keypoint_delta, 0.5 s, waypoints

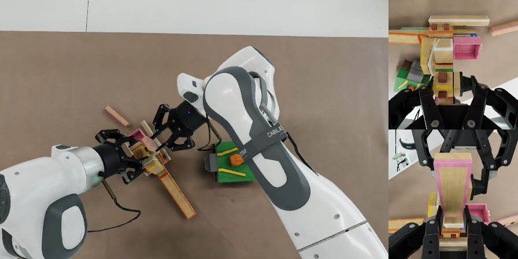R -87 672 64, -71 51 -49, -57 0 82, 31. L -138 676 49, 41 87 29, -57 0 82, 64. Camera 864, 2 99 15, 100 -2 0

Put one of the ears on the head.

R493500496482500526517501475 L500500500523500468477500533
